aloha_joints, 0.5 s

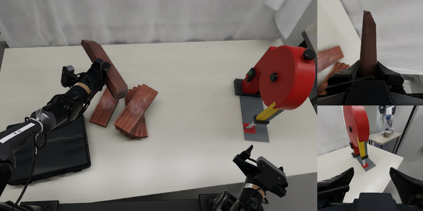R joints -39 5 -4 -3 25 4, 133 -416 197, 70 -62 -34, -66 -75 0, 100. L joints -24 99 -54 3 -18 -83, 448 91 215, 84 -39 -38, 27 -31 91, 40. Camera -9 -7 869, 44 -11 -89, -5 -99 10
[-0.427, 1.735, -0.950, 0.047, -0.309, -1.455, 0.40, -0.686, 0.082, -0.067, -0.058, 0.436, 0.067, 1.00]

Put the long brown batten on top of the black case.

[-0.349, 1.589, -0.791, 0.289, -0.843, -1.894, 0.20, -0.686, 0.082, -0.067, -0.058, 0.436, 0.067, 1.00]
